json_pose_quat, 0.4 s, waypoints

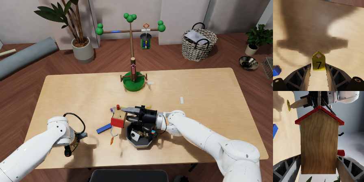R 453 56 148, 16 99 2, 8 -4 100, 50. L 360 293 48, 22 6 -97, -21 98 1, 23. Camera 5 -15 974, 57 1 -82, 1 -100 -1
{"right": {"position": [0.453, 0.056, 0.148], "rotation": [0.027, 0.084, 0.694, 0.714], "gripper": 0.050}, "left": {"position": [0.360, 0.293, 0.048], "rotation": [0.116, -0.105, 0.988, 0.017], "gripper": 0.023}}

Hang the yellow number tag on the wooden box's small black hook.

{"right": {"gripper": 0.009}, "left": {"position": [0.391, 0.205, 0.186], "rotation": [0.156, -0.020, 0.988, -0.003], "gripper": 0.000}}
